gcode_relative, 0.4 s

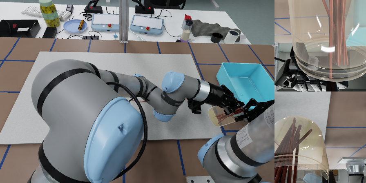R 291 -451 169, -1 86 -50, -100 -1 0, 4. L 330 -449 213, -11 -94 -31, 99 -12 1, 2. Camera 4 2 711, 61 -9 -79, -5 -100 7

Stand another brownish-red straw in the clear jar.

T1 G91 G1 X0.0 Y0.0 Z0.0 A0.0 B0.0 C0.0 S0.0
T2 G91 G1 X0.1 Y4.2 Z3.0 A3.9 B-0.4 C0.0 S17.5
